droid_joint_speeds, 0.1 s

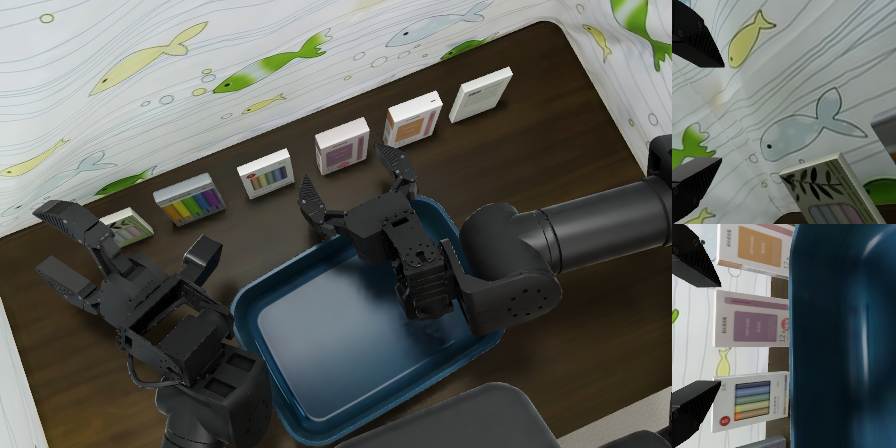R joints -53 -52 87 -133 94 -3 82, 455 -87 124, 85 4 -52, -6 100 -3, 99. L joints 1 23 -28 -121 -143 39 -71, 477 301 215, 80 60 -3, -35 42 -84, 97. Camera 161 37 1032, 23 -9 -97, -37 -93 0

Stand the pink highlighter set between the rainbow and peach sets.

[-0.48, 0.23, -0.20, -0.07, -0.73, -0.51, 0.11, 0.00, 0.00, 0.00, 0.00, 0.00, 0.00, 0.00, 0.00, 0.10]
